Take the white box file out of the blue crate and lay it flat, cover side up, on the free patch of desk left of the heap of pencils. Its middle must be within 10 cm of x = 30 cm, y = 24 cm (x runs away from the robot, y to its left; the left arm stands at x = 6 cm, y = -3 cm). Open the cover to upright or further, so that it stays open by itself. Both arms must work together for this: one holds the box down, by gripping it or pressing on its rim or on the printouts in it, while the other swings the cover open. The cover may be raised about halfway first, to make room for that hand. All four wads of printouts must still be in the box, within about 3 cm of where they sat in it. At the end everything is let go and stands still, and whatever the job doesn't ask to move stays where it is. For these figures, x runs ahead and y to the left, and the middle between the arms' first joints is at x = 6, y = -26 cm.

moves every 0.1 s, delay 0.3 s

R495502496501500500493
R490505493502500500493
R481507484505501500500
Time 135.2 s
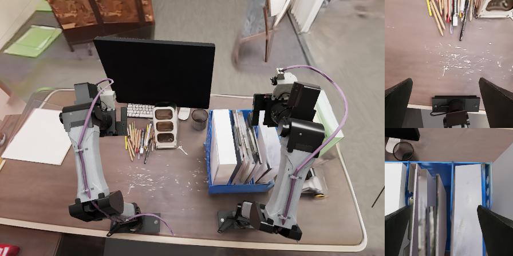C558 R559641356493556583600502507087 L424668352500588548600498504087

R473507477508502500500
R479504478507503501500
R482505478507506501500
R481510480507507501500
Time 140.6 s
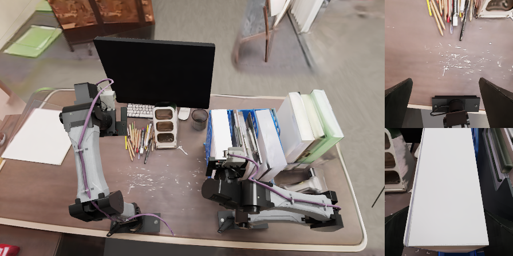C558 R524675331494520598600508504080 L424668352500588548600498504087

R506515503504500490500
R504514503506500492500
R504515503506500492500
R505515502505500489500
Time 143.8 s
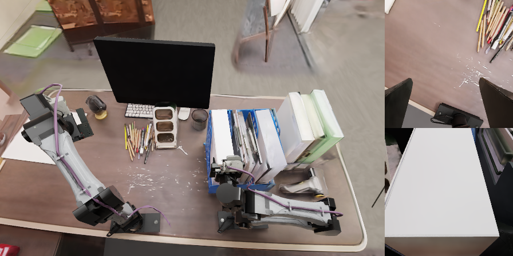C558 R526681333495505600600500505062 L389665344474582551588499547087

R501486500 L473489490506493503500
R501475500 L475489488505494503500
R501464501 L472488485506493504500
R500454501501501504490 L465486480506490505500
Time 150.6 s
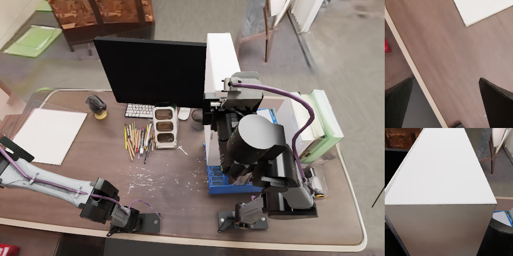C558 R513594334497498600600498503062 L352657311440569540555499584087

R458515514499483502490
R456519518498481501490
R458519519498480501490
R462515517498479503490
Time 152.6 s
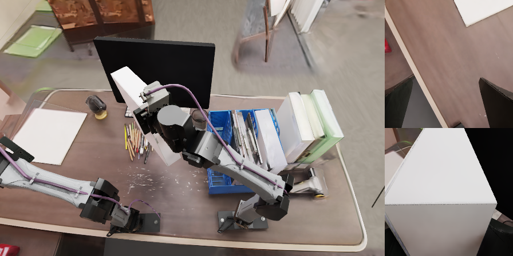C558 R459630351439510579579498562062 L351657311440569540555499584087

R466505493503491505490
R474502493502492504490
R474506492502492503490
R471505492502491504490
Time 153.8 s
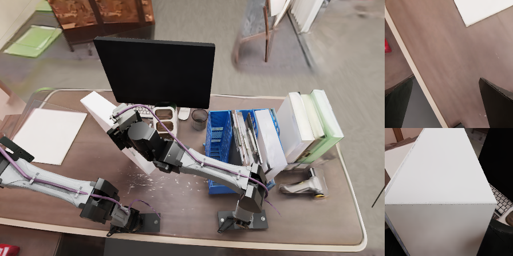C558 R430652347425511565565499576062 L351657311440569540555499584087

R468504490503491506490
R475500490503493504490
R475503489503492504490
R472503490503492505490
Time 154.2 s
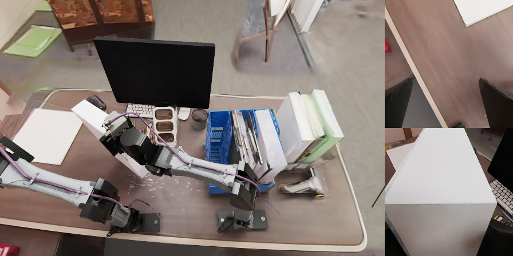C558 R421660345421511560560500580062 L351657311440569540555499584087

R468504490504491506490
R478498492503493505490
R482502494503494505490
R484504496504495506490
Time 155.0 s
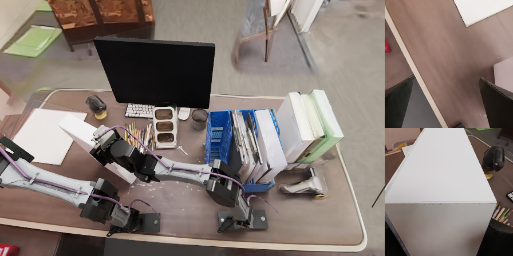C558 R408673342415507552553500585062 L351657311440569540555499584087

R503527493503497502490
R508529490503497502490
R511528489502497501490
R512526489502498499490
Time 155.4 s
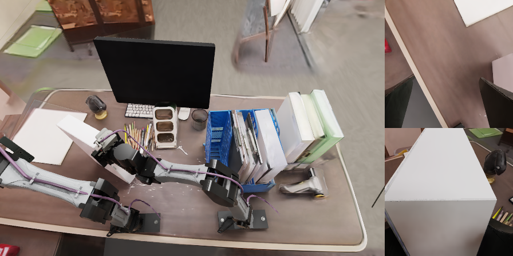C558 R408675341415499552552501585062 L351657311440569540555499584087

R511525490501498498490
R509523492500498498490
R508522493500498497490
R507522493500498497490
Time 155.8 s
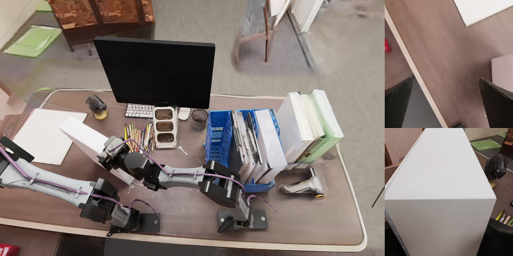C558 R411679339415491551551501586062 L351657311440569540555499584087

R507521493500499497490
R507521493500499498490
R505519494499499497490
R503518495499498496490
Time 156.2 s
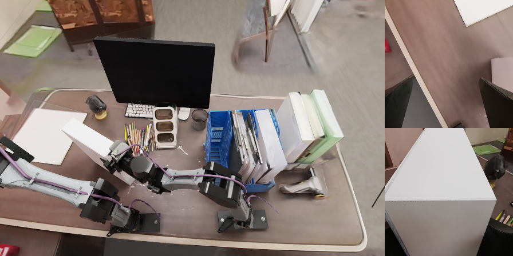C558 R414681338415487551551500586062 L351657311440569540555499584087

R501516496499498496490
R501516496499498496490
R501515497498498495490
R501516497498498495490
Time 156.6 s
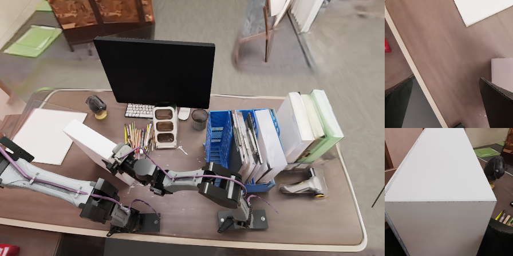C558 R415681337415485551551501586062 L351657311440569540555499584087

R501515497498499496490
R501514498498499496490
R500514498499499496490
R499513498499499496490
R499512499499499497490
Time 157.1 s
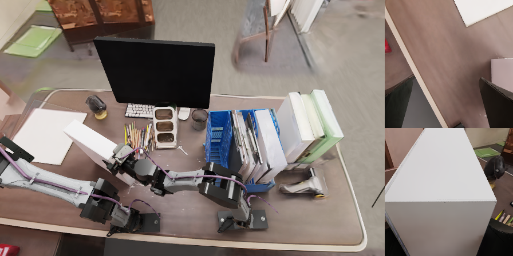C558 R415681337415486550551500586062 L351657311440569540555499584087

R499512499499499497490
R499511499499499497490
R499511499
R499511499
R499510499
R499510499
R499510500
R499510500
R499510499
R499510499
R499510499
R499510500
R500505500499500499526 L505500506
R500500500500500500526 L510500512499499498500
R504498498500500501522 L520500521499499497500
R505471497503501508500 L529499530499498497500
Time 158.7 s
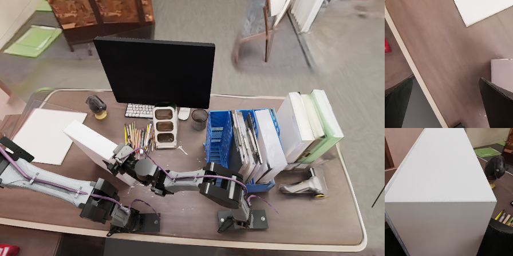C558 R415682336414487550550500586064 L351657311440569540555500584087

R507463496504501510500 L530497528499497498500
R515455493505501512500 L534495524499495498500
R522447490505502513500 L537494521499494499500
R526440488505502515500 L539493521500494500500
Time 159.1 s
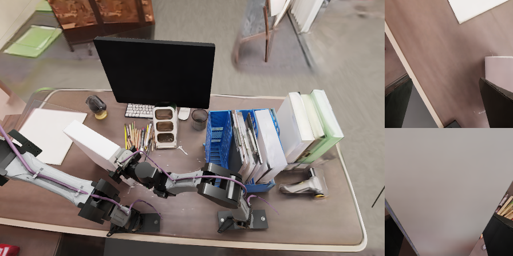C558 R418695334413499549549498587087 L356659319443572539556499583087

R517440493506503515500 L528492512500494501500
R521444496505503513500 L528494509500494502500
R528449497504503511500 L532495510500494502500
R535449496503503510500 L541495514501495503500
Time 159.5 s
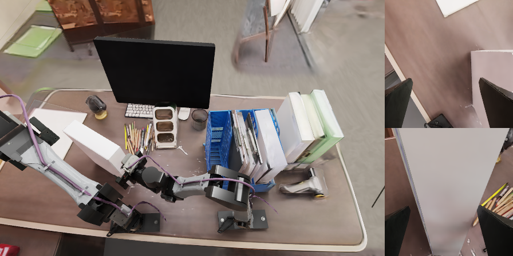C558 R425694329412500547547498588087 L368658330444574538556500583087

R524447499504503512500 L530497506501494502500
R526448502502503510500 L529500503501493502500
R533454503501502506500 L532503503501493503500
R541451504500501506500 L541503507501495504500
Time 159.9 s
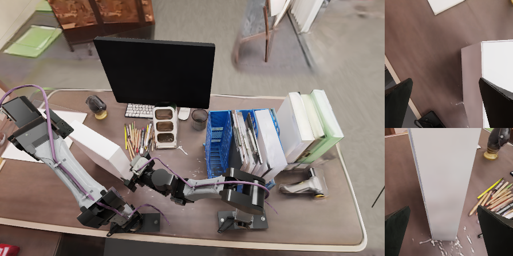C558 R435692326411501547546498589087 L378656337442572538555501583087

R528445507502501510500 L528501501501494503500
R528446509502501510500 L524500497503493504500
R532454507501500506500 L525501497503494505500
R539454508500500505500 L533500499504496506500
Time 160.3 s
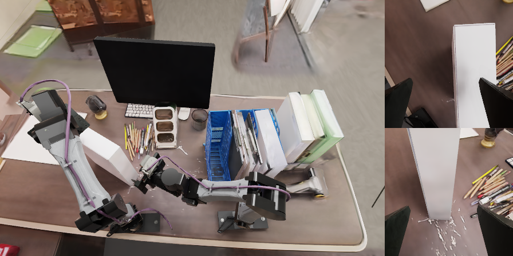C558 R446690325412509546546498589087 L389657342440570538555502583087

R528448507503500509500 L523499497504495505500
R524450506503500509500 L514500494503494504500
R523457505503500506500 L508501493502494504500
R524457507503500507500 L508501493502496503500
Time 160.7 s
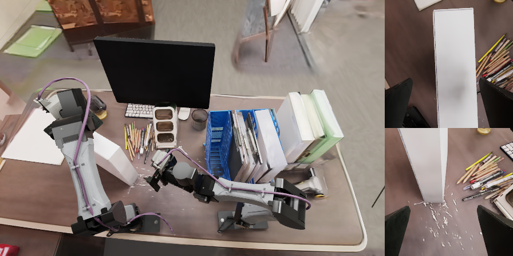C558 R458688325412518545545499589087 L398656344437566540555502584087

R519451508505500509500 L507501493502497503500
R515452507505500510500 L506501492501497503500
R510453507506500510500 L506501493501498502500
R507451507507501510500 L503502493
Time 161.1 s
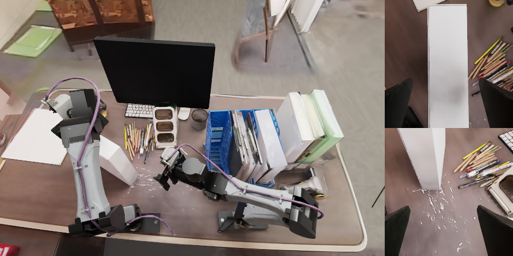C558 R467688325413526542544501590087 L401656344434563540552501585087

R507451508507501510500 L502502493
R506449509508501511500 L502502493
R506446510509501512500 L502502493
R506446509509501511500 L502502493
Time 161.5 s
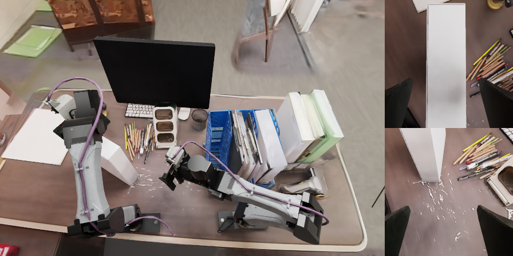C558 R471690324414531540543503590087 L402656344433562540551500586087

R505446510509501511500 L502501495
R501445510510502512500 L501501497
R499445510511502513500
R498446510511502512500
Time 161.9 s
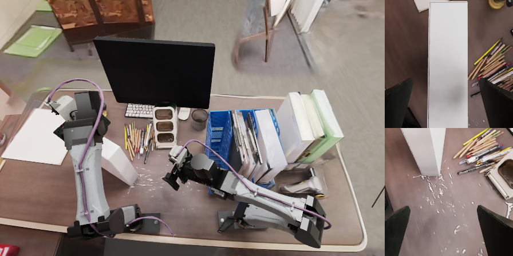C558 R474690324414533539542504590087 L402656343432562540551500586087

R498447510511502512500
R498447510511502512500
R498447510511502512500
R499453509510502511500
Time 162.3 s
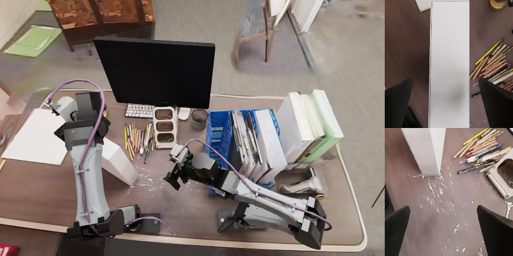C558 R474689324414532539542504590087 L402656343432562539550501586087

R500469507507502507500
R500486504503501503500
R500497503
R500498502
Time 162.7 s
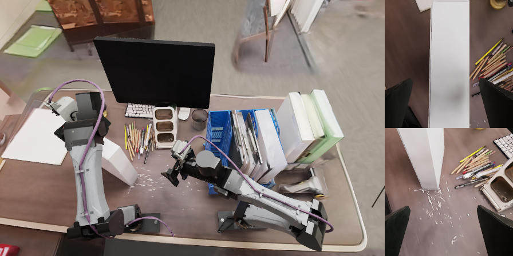C558 R473677326411520541543502590087 L402656343432562539550501586087

R499499501
hold
hold
hold
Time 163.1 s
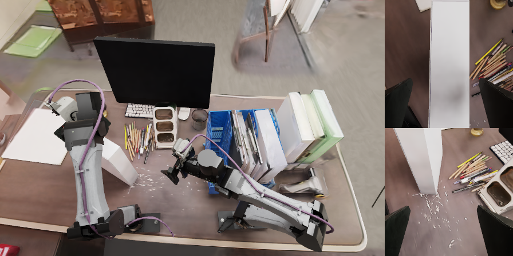C558 R474676327411519542543501590087 L402656343432562539550501586087

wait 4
L499503502
L498506503500500501500
L497509506501501502500
L496511507502501503500
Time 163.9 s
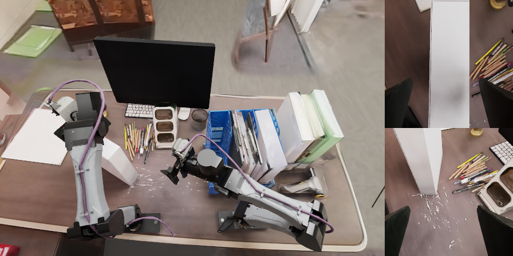C558 R473676327411519542543501590087 L402657343432562539550501586087

L496513504501501503500
L496513501500501503500
L497513500
L497514499
